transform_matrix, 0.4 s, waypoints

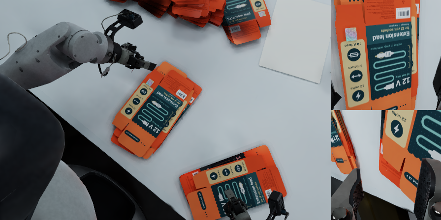R 326 -331 93, 41 63 -66, -26 -61 -75, 45. L 471 108 183, 47 -41 -78, 1 -89 46, 80. Camera 194 -196 1210, 19 15 -97, 62 -78 0
right matrix: 0.873 -0.261 0.411 0.326 -0.480 -0.607 0.634 -0.331 0.084 -0.750 -0.656 0.093; gripper: 0.045
left matrix: 0.884 0.009 0.468 0.471 0.224 -0.886 -0.407 0.108 0.411 0.464 -0.785 0.183; gripper: 0.080

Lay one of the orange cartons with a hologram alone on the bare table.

right matrix: 0.883 -0.214 0.417 0.352 -0.445 -0.663 0.602 -0.285 0.147 -0.717 -0.681 0.102; gripper: 0.055
left matrix: 0.884 0.010 0.467 0.471 0.224 -0.886 -0.406 0.108 0.410 0.464 -0.785 0.183
